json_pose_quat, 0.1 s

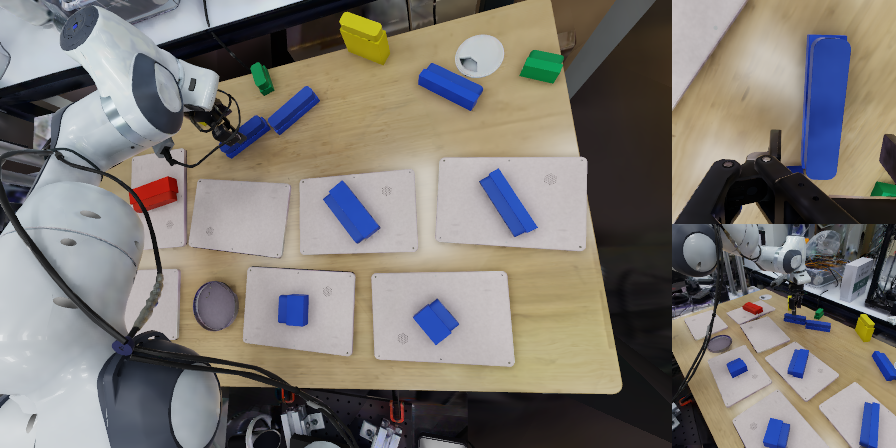R 732 243 76, 2 0 -100, 82 57 1, 72. Camera 459 -199 700, 9 28 -95, 7 -96 -28
{"arm": {"position": [0.732, 0.243, 0.076], "rotation": [0.010, 0.466, 0.885, 0.003], "gripper": 0.072}}

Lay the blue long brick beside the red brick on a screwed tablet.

{"arm": {"position": [0.729, 0.251, 0.075], "rotation": [0.002, 0.464, 0.886, 0.002], "gripper": 0.073}}
